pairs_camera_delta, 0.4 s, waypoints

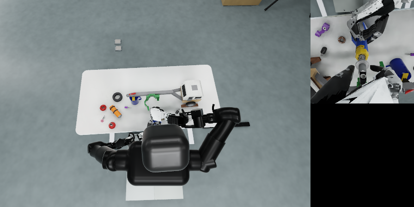R 10 85 1046, -2 8 100, -100 -3 -2, 30, tips -17 118 199, -17 166 214, -29 117 165, -49 121 160, -70 124 156. L 8 122 1160, 24 -80 55, 97 26 -5, 32, tips 19 104 206, 21 167 209, 30 114 158, 51 119 153, 72 125 149. Camera 1207, 1 -35 -94

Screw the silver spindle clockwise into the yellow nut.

R: position x=+1 y=-5 z=-1 rotation rx=+0.6 ry=-5.7 rz=-14.9 grip=+6 thumb thumb_x=+0 thumb_y=+1 thumb_z=+0 index index_x=+0 index_y=-1 index_z=+0 | L: position x=+0 y=+0 z=+0 rotation rx=+0.1 ry=+0.0 rz=+0.0 grip=-32 thumb thumb_x=+0 thumb_y=+0 thumb_z=+0 index index_x=+0 index_y=-1 index_z=+0 middle middle_x=+0 middle_y=+0 middle_z=+0
